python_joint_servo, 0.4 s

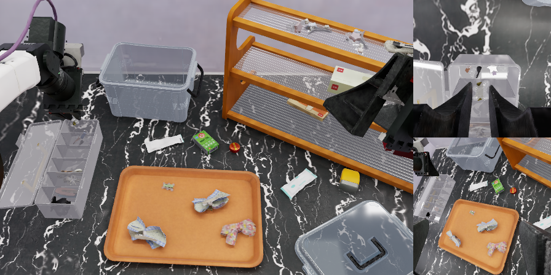R joints 5 47 63 -30 -21 27, 262 -205 362, 88 43 -21, 28 -82 -49, 92. L joints -1 121 101 -39 -1 -1, 501 297 96, 51 0 -86, 0 -100 0, 16. Camera -115 -3 734, 65 0 -76, 1 -100 0
right.servo_j([0.084, 0.818, 1.106, -0.520, -0.369, 0.463])
right.gripper.move(0.092)
left.servo_j([-0.023, 2.117, 1.762, -0.684, -0.011, -0.013])
left.gripper.move(0.016)

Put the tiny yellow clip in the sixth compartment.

left.servo_j([-0.026, 2.117, 1.774, -0.679, 0.002, 0.007])
left.gripper.move(0.009)
